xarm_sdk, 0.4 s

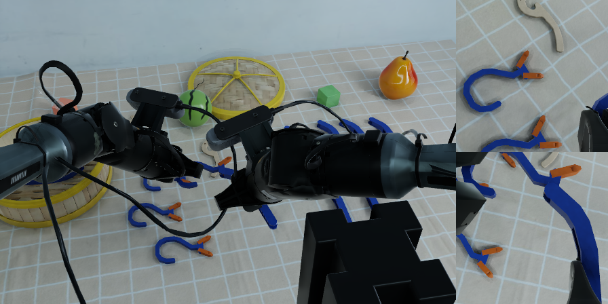R 314 -36 142, 59 2 -81, 25 -95 16, 31. L 391 77 117, 44 -41 -80, -56 -82 11, 6. Camera -111 76 647, 70 -11 -71, -16 -99 0
right.set_servo_cartesian([313.9, -35.6, 142.4, 168.8, -34.4, 21.1])
right.set_gripper_position(265)
left.set_servo_cartesian([390.8, 77.2, 116.7, 171.9, -36.0, -29.7])
left.set_gripper_position(49)

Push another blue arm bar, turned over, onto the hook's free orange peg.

right.set_servo_cartesian([337.0, -127.3, 135.1, 172.6, -18.5, 14.5])
right.set_gripper_position(274)
left.set_servo_cartesian([381.4, 75.6, 123.0, 166.2, -34.9, -23.2])
left.set_gripper_position(0)
